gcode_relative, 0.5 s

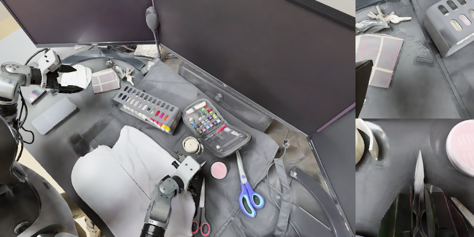R 361 -185 35, 82 -8 -56, -8 -100 1, 8. L 289 282 179, 74 -30 -60, -37 -93 1, 82. Camera 177 -276 781, 33 31 -89, 67 -74 -1

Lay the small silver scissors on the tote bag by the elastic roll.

T1 G91 G1 X0.2 Y-0.1 Z-1.7 A0.0 B0.0 C0.0 S4.1
